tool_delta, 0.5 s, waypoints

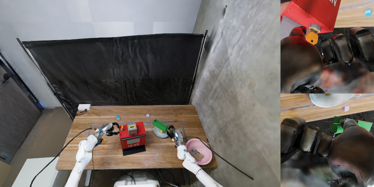R 273 1167 666, -59 55 59, -58 23 -78, 17, tips 6 -144 241, 6 -170 241, 13 -140 144, 30 -147 140, 45 -146 122. L -179 1024 587, 69 71 15, -21 0 98, 34, tips -41 137 239, -41 180 239, -17 145 148, 0 151 137, 18 158 128. Camera 1340, 0 71 71, 100 -1 0

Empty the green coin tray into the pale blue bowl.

R477474488488488460483t500500500i500500500 L500500500500500500499t500500500i500500500r500500500l500500500
